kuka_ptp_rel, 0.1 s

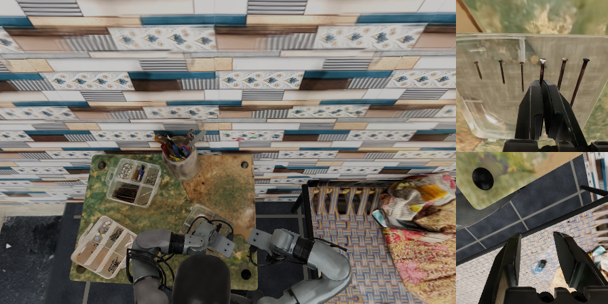R joints -99 -79 84 -35 88 75 9, 182 -177 96, -2 0 -100, 90 -44 -2, 35. L joints -78 33 -85 -18 5 67 -67, 223 36 16, 0 -1 -100, -90 43 0, 2. Camera 29 -46 1142, 44 3 -90, 4 -100 -1

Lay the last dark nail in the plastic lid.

R: GRIP(34.9)
L: PTP_REL {A1 0.02, A2 0.13, A3 -0.02, A4 -0.04, A5 0.02, A6 -0.25, A7 0.00}
L: GRIP(17.3)
